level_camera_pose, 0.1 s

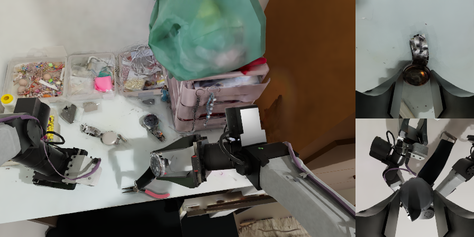R 7 505 165, -92 39 1, 16 42 -90, 49. L -235 651 177, 32 94 -4, -18 2 -98, 40. Camera 673, 7 88 47, 100 -8 0
R502626291408539501516542410049 L441663294532594496482502402040

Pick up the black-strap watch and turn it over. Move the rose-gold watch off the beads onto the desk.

R502626291408539502516542410006 L441663294532594496482502402064
